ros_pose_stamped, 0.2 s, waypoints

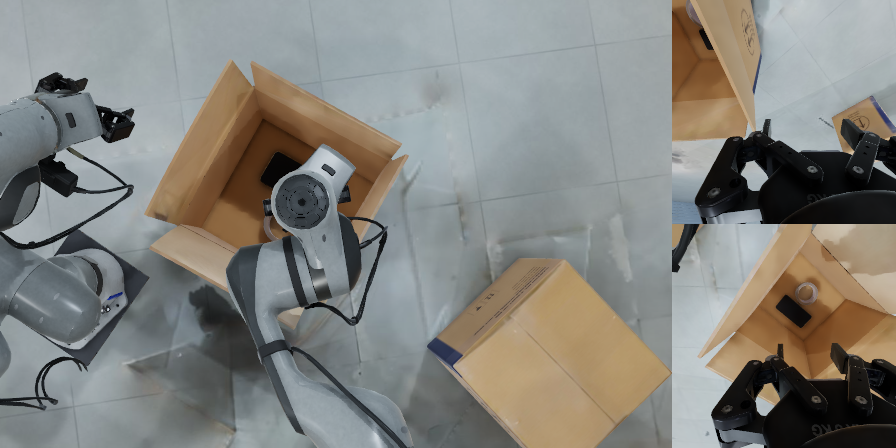R 393 58 551, 8 3 -100, -69 72 -3, 63. L 345 430 589, 47 2 -88, -1 100 2, 88. Camera 317 3 1751, 6 -1 -100, 56 -83 4
right_pose: {position: {x: 0.3935, y: 0.0579, z: 0.5509}, orientation: {x: -0.374, y: 0.927, z: 0.000, w: 0.042}}
right_gripper: {position: 0.0630}
left_pose: {position: {x: 0.3454, y: 0.4301, z: 0.5889}, orientation: {x: -0.002, y: 0.970, z: 0.011, w: 0.243}}
left_gripper: {position: 0.0876}

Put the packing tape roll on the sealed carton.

right_pose: {position: {x: 0.3997, y: 0.0758, z: 0.5505}, orientation: {x: -0.385, y: 0.922, z: 0.000, w: 0.034}}
right_gripper: {position: 0.0583}
